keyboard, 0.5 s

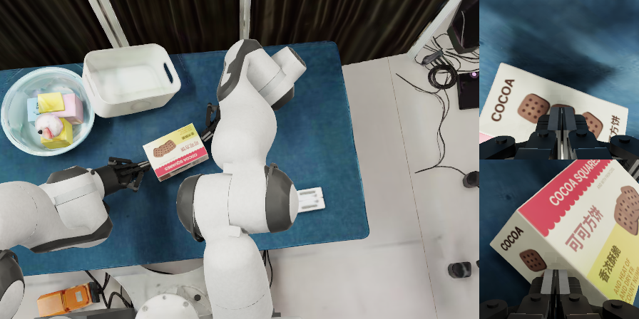R -85 1337 415, -70 57 -43, -72 -54 45, 1. L -256 1342 325, 66 60 45, -69 26 68, 1. Camera 1418, 0 97 25, 100 0 0

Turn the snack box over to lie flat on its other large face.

R> f1 x1 L> f1 x1
